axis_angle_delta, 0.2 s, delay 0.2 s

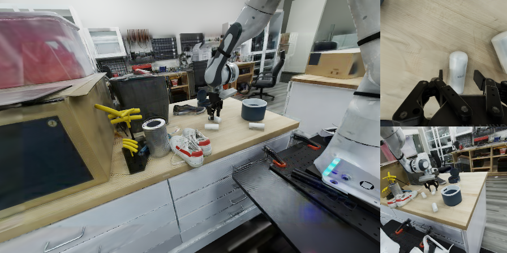R 570 113 32, 0 -1 -100, -38 93 -1, 62. Camera -99 557 407, 82 -32 -47, -41 -91 -9

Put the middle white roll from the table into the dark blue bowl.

position: 0.3 0.1 -1.1; rotation: 0.92 0.25 -0.29 0.4; gripper: 6.2
